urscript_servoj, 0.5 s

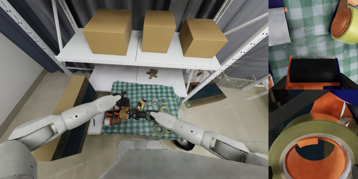R joints -17 -33 68 86 -109 -26 14, 374 112 233, 12 96 -24, -5 -24 -97, 88. L joints 33 48 -73 -95 110 35 -40, 468 140 208, 14 -26 -96, -10 -96 25, 57. Torso joints -314. Base. Camera 161 60 1007, 51 1 -86, 0 -100 -1
servoj([-0.3037, -0.5690, 1.1935, 1.4934, -1.9005, -0.4456, 0.2434]) # right
rq_move(5) # right
servoj([0.5844, 0.8325, -1.2781, -1.6618, 1.9160, 0.6126, -0.6986]) # left
rq_move(95) # left
set_torso([-0.314])
set_base([0.000, 0.000, 0.0000])

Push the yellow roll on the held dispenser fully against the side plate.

servoj([-0.3033, -0.5616, 1.1962, 1.4817, -1.8947, -0.4385, 0.2397]) # right
rq_move(0) # right
rq_move(142) # left
set_base([0.000, 0.000, 0.0001])
